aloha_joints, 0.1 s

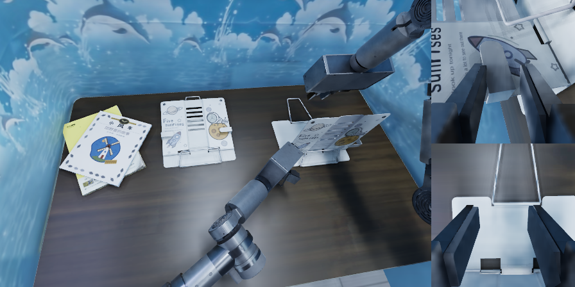R joints 146 -97 -91 -74 -5 113 4, 593 -232 144, 31 -1 -95, -2 -100 0, 29. L joints -89 -104 150 -84 25 25 74, 466 -149 64, 58 -75 -31, -17 26 -95, 20. Camera 228 129 581, 48 -13 -87, -14 -99 7
[-1.548, -1.823, 2.620, -1.471, 0.440, 0.442, 1.285, 0.24, 2.549, -1.692, -1.597, -1.299, -0.095, 1.965, 0.073, 0.37]

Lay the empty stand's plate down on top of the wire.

[-1.548, -1.823, 2.620, -1.471, 0.440, 0.442, 1.285, 0.17, 2.619, -1.718, -1.615, -1.404, -0.097, 2.186, 0.092, 0.37]
